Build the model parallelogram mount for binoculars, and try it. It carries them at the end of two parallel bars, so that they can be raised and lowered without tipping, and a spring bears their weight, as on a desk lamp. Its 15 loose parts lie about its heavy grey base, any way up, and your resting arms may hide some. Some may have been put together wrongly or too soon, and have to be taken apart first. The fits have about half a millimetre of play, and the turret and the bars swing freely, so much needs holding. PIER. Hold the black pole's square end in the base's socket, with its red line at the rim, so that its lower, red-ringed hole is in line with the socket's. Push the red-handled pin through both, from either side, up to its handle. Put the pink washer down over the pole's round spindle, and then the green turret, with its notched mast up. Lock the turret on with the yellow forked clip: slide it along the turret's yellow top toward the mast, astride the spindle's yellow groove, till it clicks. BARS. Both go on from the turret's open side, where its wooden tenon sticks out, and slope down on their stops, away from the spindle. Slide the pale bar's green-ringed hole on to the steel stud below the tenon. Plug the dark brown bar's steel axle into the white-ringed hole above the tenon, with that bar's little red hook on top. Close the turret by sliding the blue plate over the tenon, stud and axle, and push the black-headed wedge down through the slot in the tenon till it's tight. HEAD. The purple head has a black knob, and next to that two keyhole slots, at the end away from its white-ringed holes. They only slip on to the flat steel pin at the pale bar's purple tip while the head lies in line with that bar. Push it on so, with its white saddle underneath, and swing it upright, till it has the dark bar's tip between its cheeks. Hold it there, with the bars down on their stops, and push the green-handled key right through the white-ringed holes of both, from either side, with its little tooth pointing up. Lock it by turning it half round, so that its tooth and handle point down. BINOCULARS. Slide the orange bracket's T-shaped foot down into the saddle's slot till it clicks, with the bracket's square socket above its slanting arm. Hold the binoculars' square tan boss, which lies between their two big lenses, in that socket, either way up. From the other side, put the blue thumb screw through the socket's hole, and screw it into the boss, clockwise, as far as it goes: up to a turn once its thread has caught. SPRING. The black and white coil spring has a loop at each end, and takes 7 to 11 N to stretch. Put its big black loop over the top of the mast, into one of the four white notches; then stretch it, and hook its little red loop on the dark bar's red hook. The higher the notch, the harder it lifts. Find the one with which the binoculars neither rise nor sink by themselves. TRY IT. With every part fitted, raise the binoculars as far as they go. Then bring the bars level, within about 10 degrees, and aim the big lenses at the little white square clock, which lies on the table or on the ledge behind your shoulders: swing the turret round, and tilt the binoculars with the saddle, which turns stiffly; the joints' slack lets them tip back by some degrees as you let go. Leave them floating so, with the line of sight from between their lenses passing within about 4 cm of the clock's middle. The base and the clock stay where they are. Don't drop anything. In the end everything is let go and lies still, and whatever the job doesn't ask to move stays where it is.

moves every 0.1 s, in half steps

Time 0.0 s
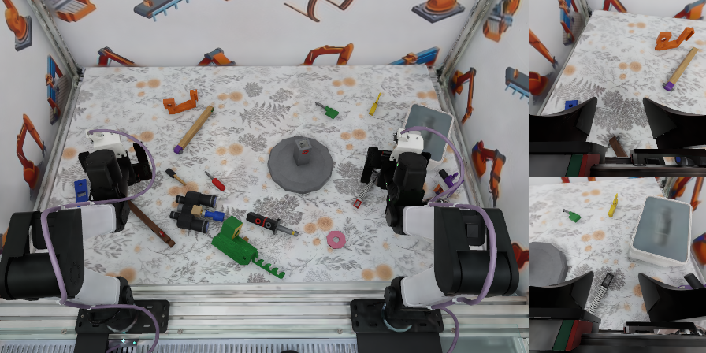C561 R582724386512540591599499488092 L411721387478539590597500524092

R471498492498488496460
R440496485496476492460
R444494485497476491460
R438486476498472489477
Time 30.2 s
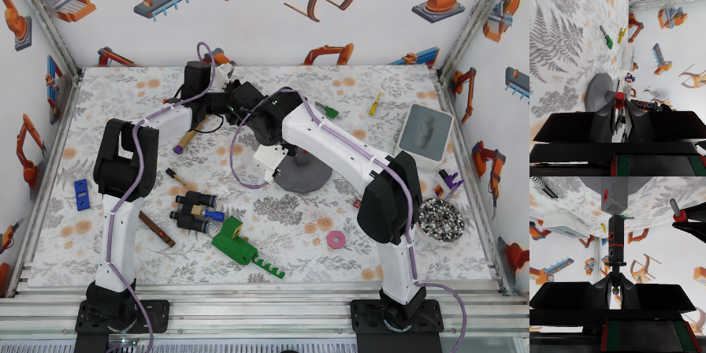C561 R527683396540571558418499557014 L504710416590532529533406500016

L525518488486498488490
L524518490488498489490
L522518489489498492490
L521516488489498492490
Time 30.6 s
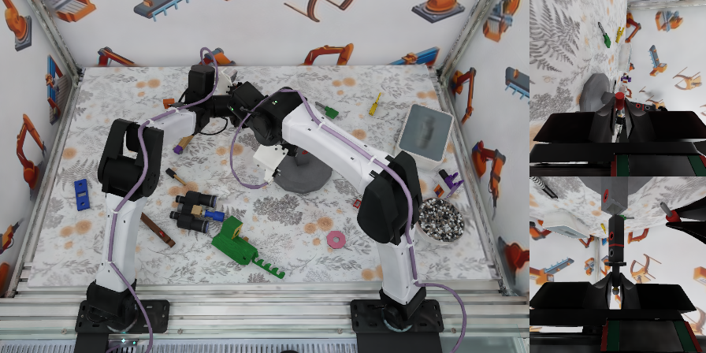C561 R527683396540571558418499557014 L507710416591529528529404506016

L521516488490498493490
L518518488490498493490
L515518489492498494490
L510518490493498495490
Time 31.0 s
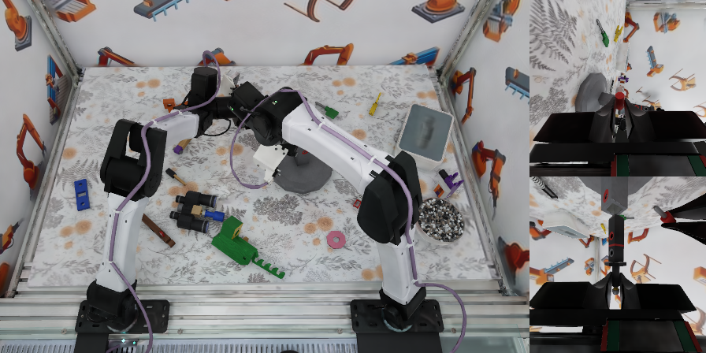C561 R527683396540571558418499557014 L509711415592527528526404509016

L507516490
L507516490
L507516490
L506514492
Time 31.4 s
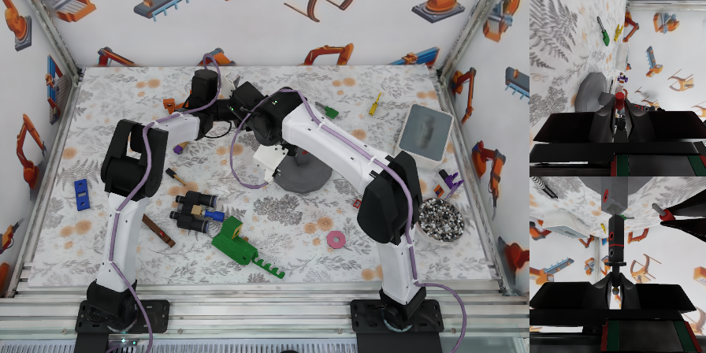C561 R527683396540571558418499557014 L509711415592527528525404510016

L503508495
hold
hold
hold
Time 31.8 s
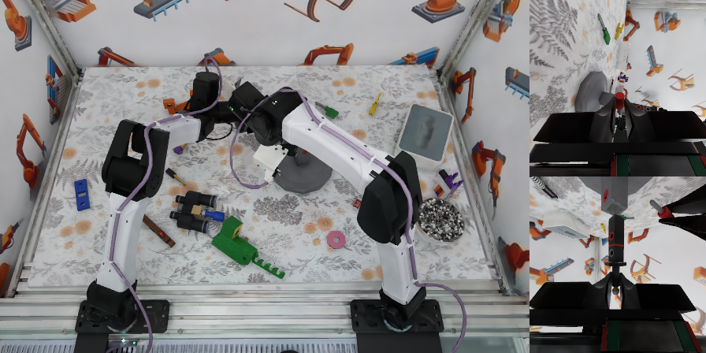C561 R527683396540571558418499557014 L510712414592526527524404511016

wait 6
R502506501501502498490
R503512502
R503512502
R504518501501502496490
R506524502499502494490
R507524500499502494490
R506518502
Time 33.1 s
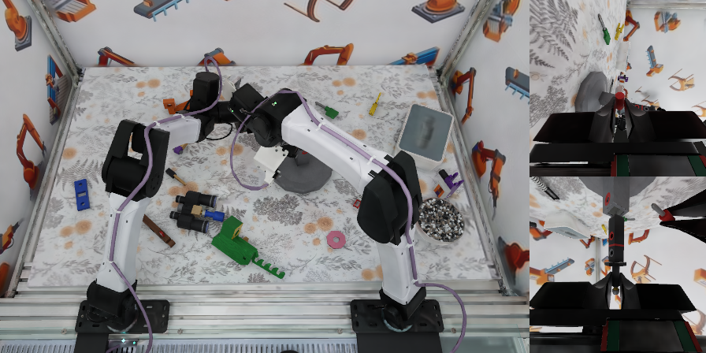C561 R528685396540572557418500558014 L510713414592526528524404511016

R503516502
R503514502
R503514502
R503514502
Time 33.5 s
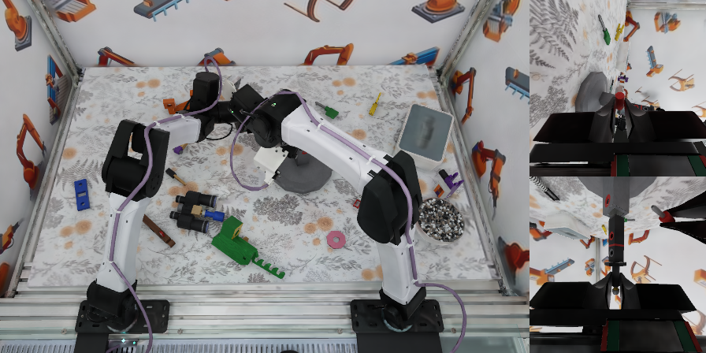C561 R528686396540572557418500558014 L510713414592527528524404511016

R503510502
R503506502
R502504501
R502504501
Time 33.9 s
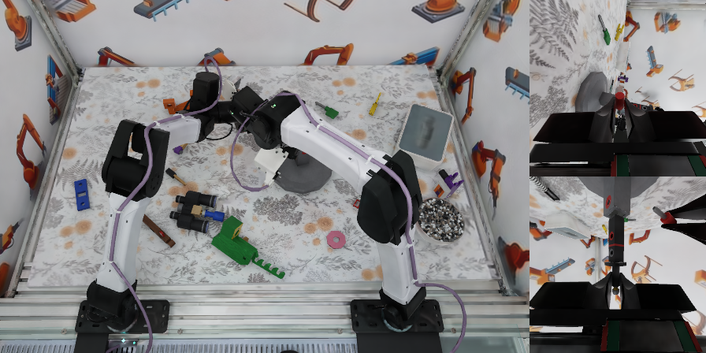C561 R528686396541571557419500558014 L510713414592527528524404511016

hold
hold
R500504500
R500504500
R500504500
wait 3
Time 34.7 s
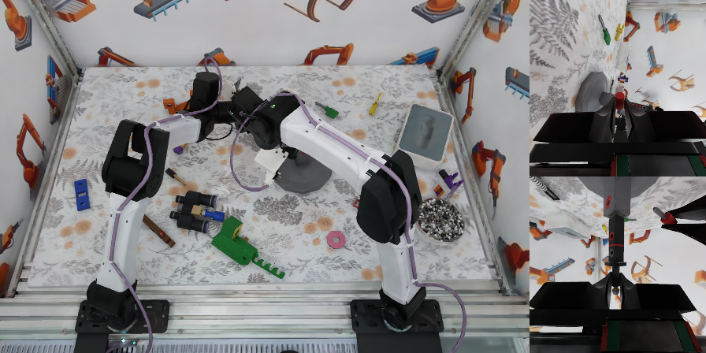C561 R528686396542571557419501558014 L510713414592527528525404511016

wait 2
R502502501502502501490
R503506502503504500490
R503504502
R503502502
hold
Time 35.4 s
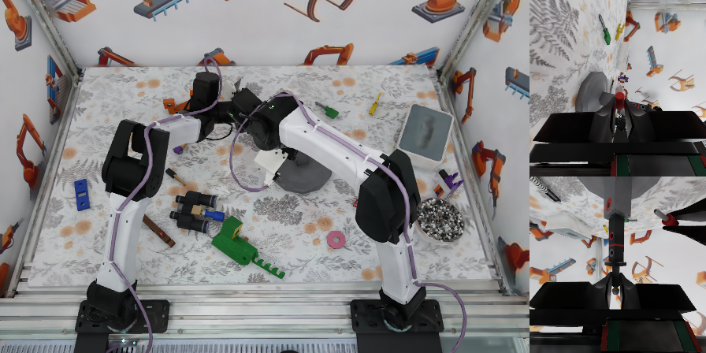C561 R528687396543570557419501559014 L510713414592527528525404511016

hold
R502498501
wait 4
R502504501
R503510502
R502510501500500503490
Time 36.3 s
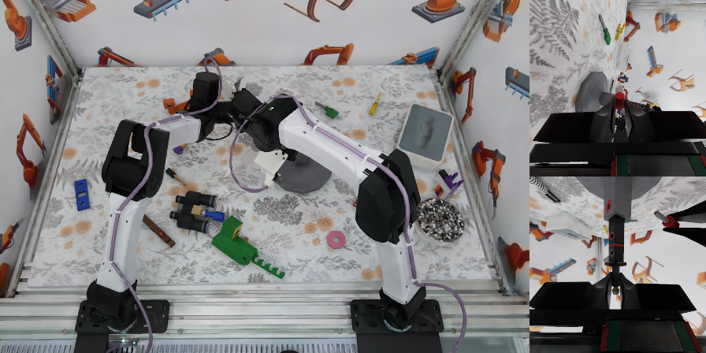C561 R528689396543570557420501560014 L510713414592527528525404511016

R502504501
hold
R500492503
R502492501
R502492501
R502492501
R502492501
R502492501
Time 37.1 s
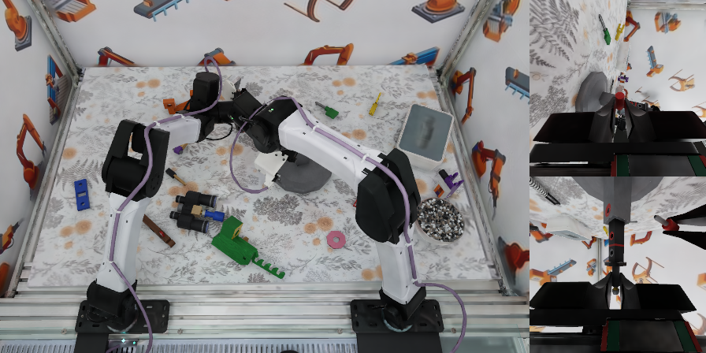C561 R529690396543570557420501560014 L510713414592527528525404511016

R500492500
R500492500
R500492500
R500492500
R500492500
R500498500
R500504500
R500510500
R500516500
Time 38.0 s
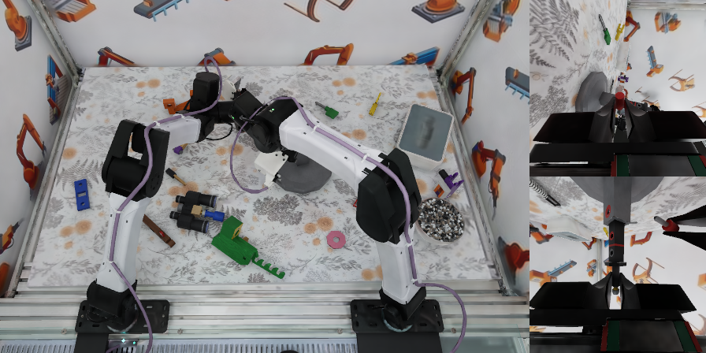C561 R529691396543570557420500560014 L510713414592527528525404511016

R500520500
R500520500
R500518500
R500518500
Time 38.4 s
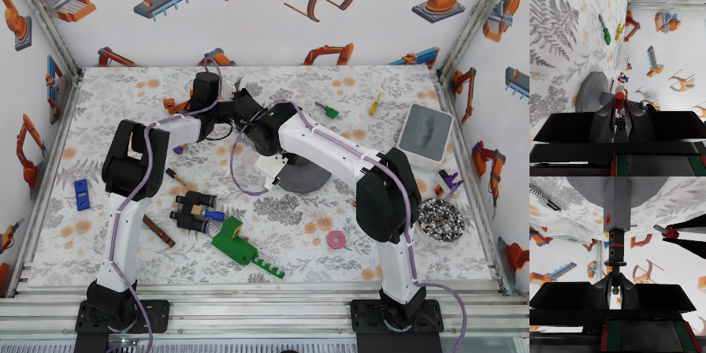C561 R529694396542571557420500560014 L510713414592527528525404511016

R500518500
R500518500
R500512500
R500508500
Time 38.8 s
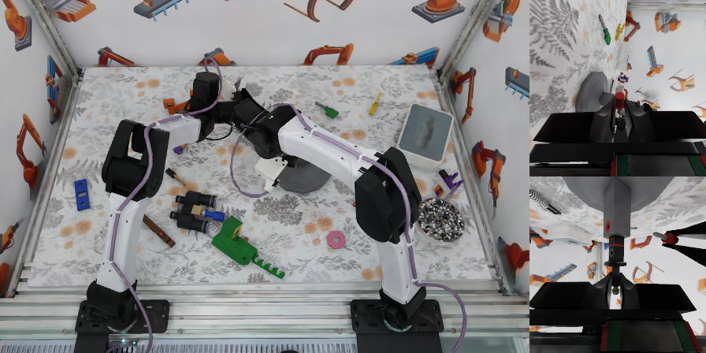C561 R529696396542571557420500560014 L510713414592527528525404511016

R500504500
hold
hold
R500508500 L517504504
R500512500 L533508508503500502490
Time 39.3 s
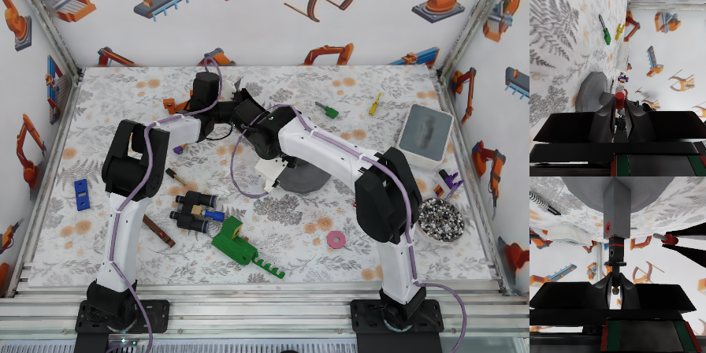C561 R529696396542571557420499560014 L510713414592527528525404511016

R500516500 L545512512
R500518500 L551514514
R499520502 L546526515502498501490
R499520502 L528534512
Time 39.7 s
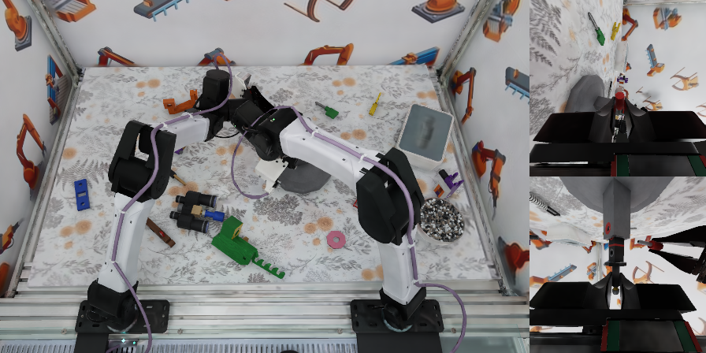C561 R529697396541570558420499559014 L516711414592526528525403507016

R499518502 L521534515498494503490
R499520502 L522526518
R499520502 L526522518
R499520502 L530524516
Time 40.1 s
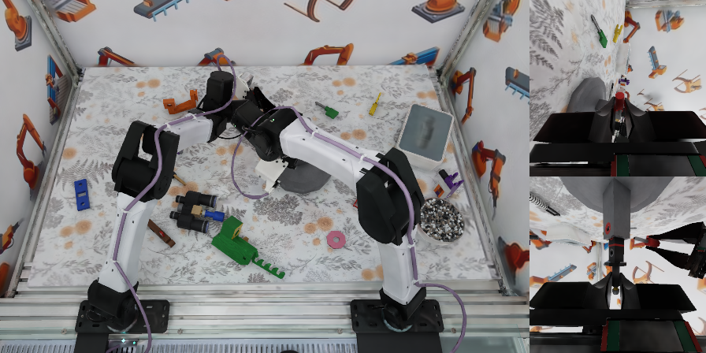C561 R529697396541570558420498559014 L518713415592527529526404507016

R499518502 L530526513
R500518503 L525526513
R499516502 L518524513
R499514502 L514522512
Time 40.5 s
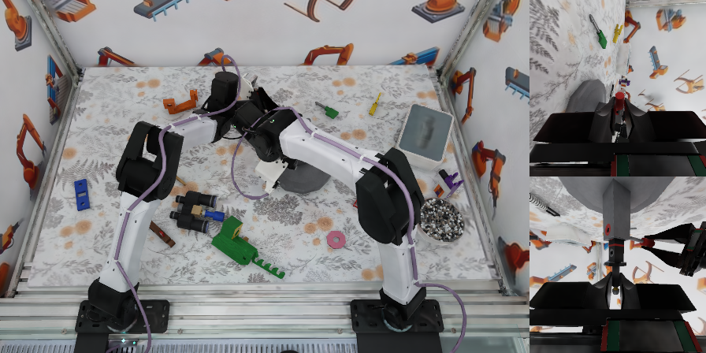C561 R529697396541570558420498559014 L520713415592527529527404506016

R499514502 L512520511
R499514502 L512520511
R499514502 L512520511
R499512502 L510518507
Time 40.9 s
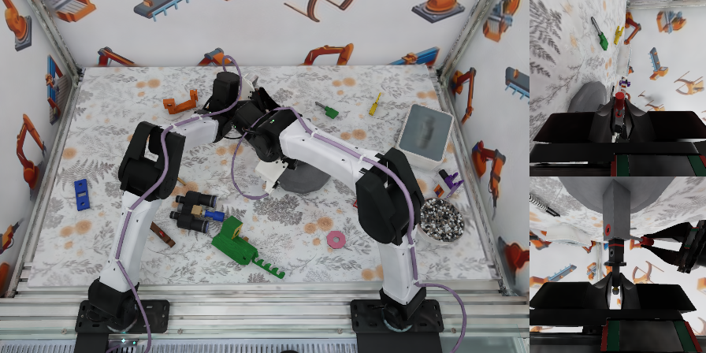C561 R529697396541570558420498559014 L521715416591528530527404507016

R499512502 L505512503
R499512502 L503502502
R499512502 L502494504
R499510502 L500494503
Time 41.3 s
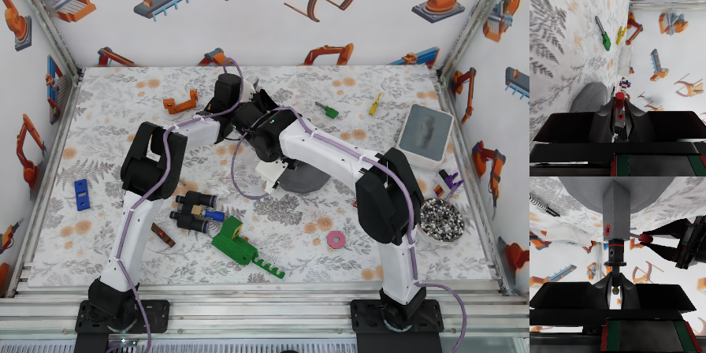C561 R529697396542570558420498559014 L522716417591528530526404509016

R499510502
R500510500
R500510500
R500510500
R500508500
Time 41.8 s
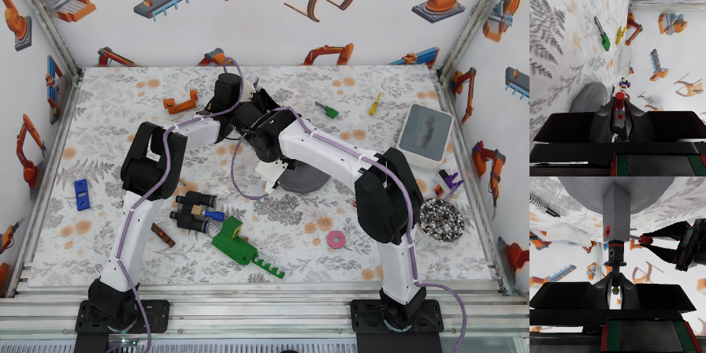C561 R529698396542570558420499559014 L522716417591528530526404509016

R500506500
hold
R500496500
R501494498
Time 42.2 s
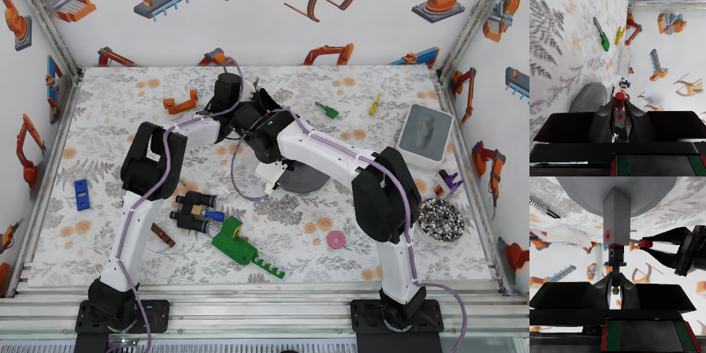C561 R529699396542570557420500559014 L522716417591527530526404509016

R501494498
R501494498
R501494498
R501494498
R500494500
R500494500
R500496500
R500494500 L502502494
R500496500 L504502488
R500496500 L505502486
R500496500 L505502486
R500496500 L503494492
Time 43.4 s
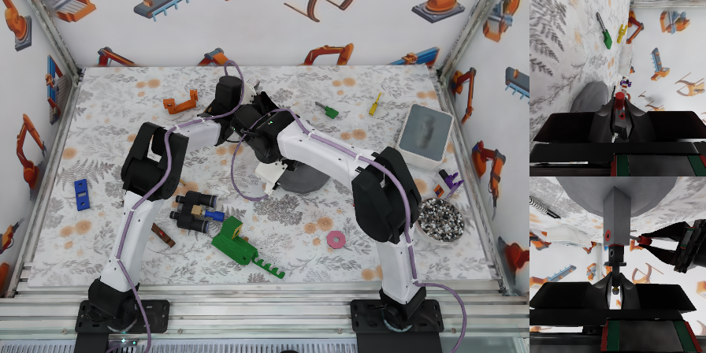C561 R529699396542570557420500559014 L522718415591528529527404509016

R500496500 L501488496
R500496500 L500488497
R500496500 L500488497
R500496500 L500486500
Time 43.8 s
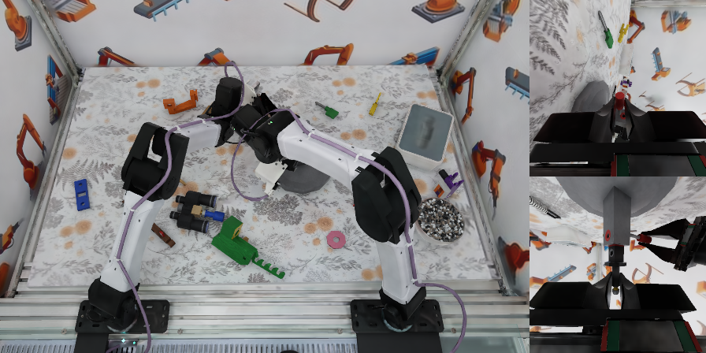C561 R529699396542570557420500559014 L522718415591529529527404510016

R500496500 L500482500
R500496500 L502482501
R500496500 L502482501
R500496500 L502480501
R500496500 L500482500
R500496500 L500482500
R500496500 L500482500
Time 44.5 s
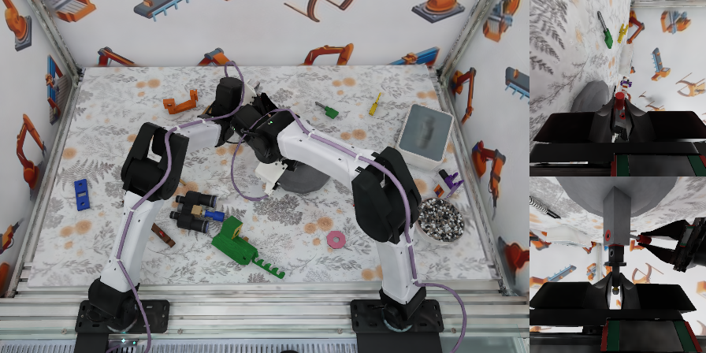C561 R529699396542570557420500559014 L522718415591528529527404509016

R500496500 L500488500
L500494500
hold
L500504500
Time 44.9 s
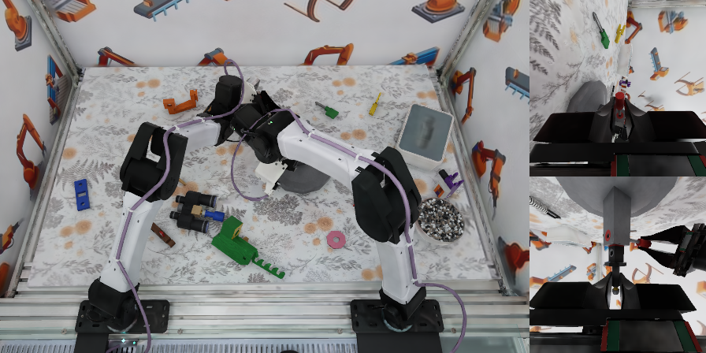C561 R529699396542570557420500559014 L523716415591528530526404508016

L500504500
L500504500
L500504500
hold
L500504500
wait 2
L501504496
L502502494
L504502491
L505498489
L503494492
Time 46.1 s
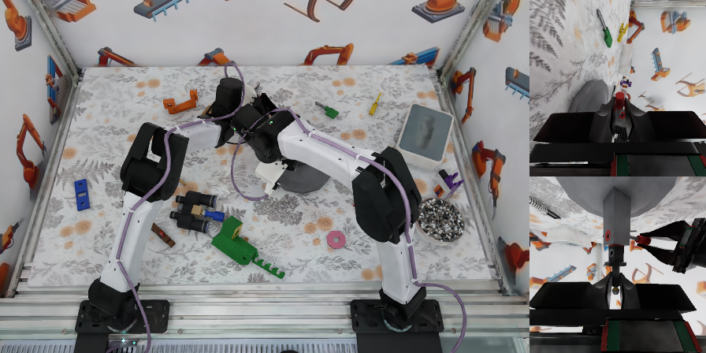C561 R529699396542570557420500559014 L523718414591529530527404510016

L503490495
L505486493
L505486493
L505486493
L505486493
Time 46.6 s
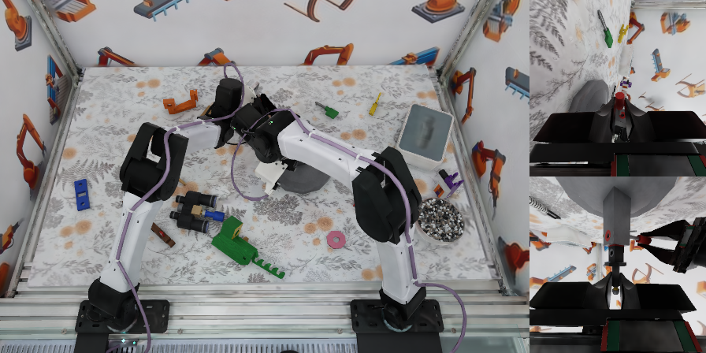C561 R529699396542570557420500559014 L522718414591529531527404510016

L505488493
L503492495
L503498495
L501502496
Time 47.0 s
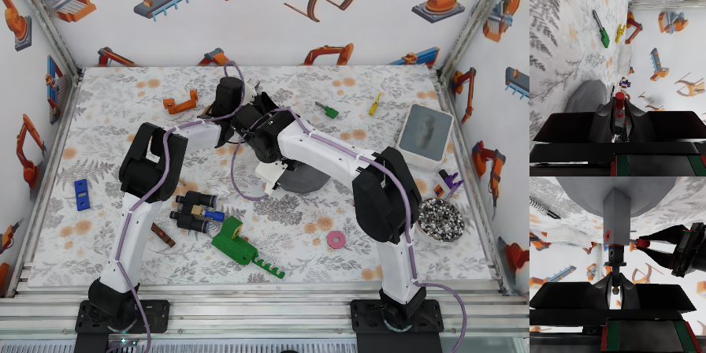C561 R529699396542570557420500559014 L523716414591528531527404509016

L501504496
L501504496
L501504496
L501504496
L501502496
L500504500
L499504502
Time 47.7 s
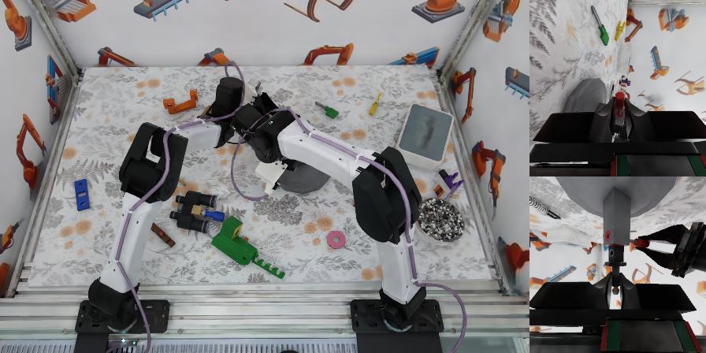C561 R529699396542570557420500559014 L523716413592527529526404509016

L500504503
L500504503
L500504500
L501504496
L503504492500502500490
L505504489
L506504485
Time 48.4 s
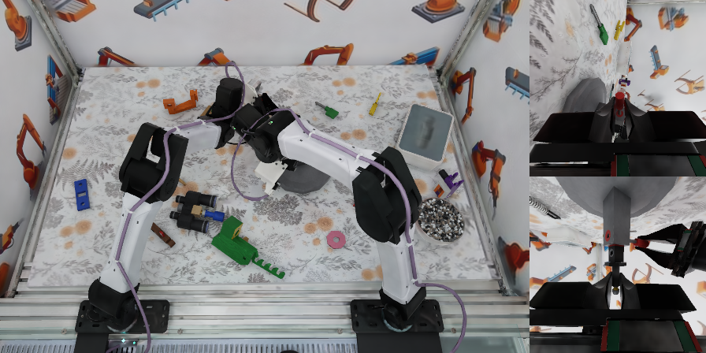C561 R529699396542570557420500559014 L523716412592527529525404508016

L506504485
L504504488
L504504491
L504504491
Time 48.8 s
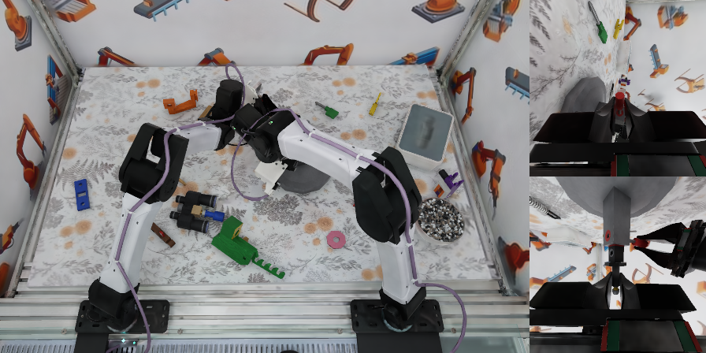C561 R529699396542570557420500559014 L524716412592526529525403507016

L504504491
L504504491
L504504491
L503504492
L503504492
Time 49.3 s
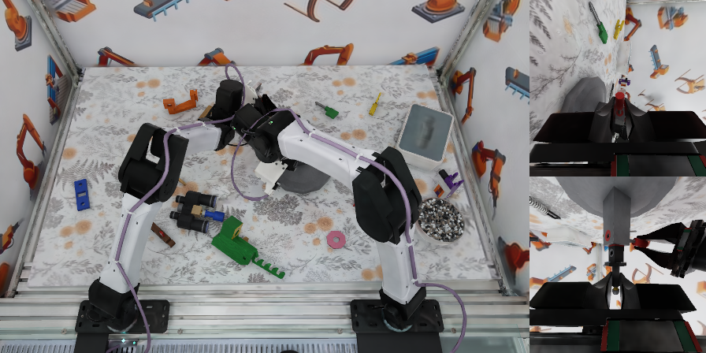C561 R529699396542570557420500559014 L523716412592526530525404507016

L503504492
L503504492
L503504492
L503504492
L503504495
